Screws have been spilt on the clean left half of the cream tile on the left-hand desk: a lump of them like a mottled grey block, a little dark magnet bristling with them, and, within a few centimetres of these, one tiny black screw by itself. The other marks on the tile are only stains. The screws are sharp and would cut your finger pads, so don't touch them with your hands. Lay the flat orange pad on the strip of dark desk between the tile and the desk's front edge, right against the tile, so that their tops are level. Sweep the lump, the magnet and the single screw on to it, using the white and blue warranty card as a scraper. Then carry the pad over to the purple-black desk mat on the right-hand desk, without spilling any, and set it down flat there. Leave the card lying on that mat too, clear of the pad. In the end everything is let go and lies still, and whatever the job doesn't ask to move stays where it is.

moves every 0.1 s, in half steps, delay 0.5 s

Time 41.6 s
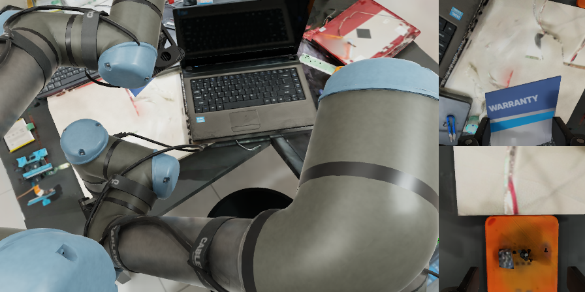C561 R443719323499600500586501551087 L452666383476595517427494432065

R502504500
hold
hold
R502502500500500500460
R502502500500500500460
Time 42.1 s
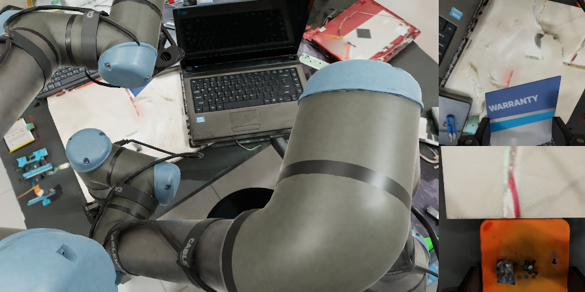C561 R443724322499600500586500551087 L452666383476595517427494432065

R502500498500500500460
R504492498500500498460
R504486498500500500460
R504480498500500500460
R506470499
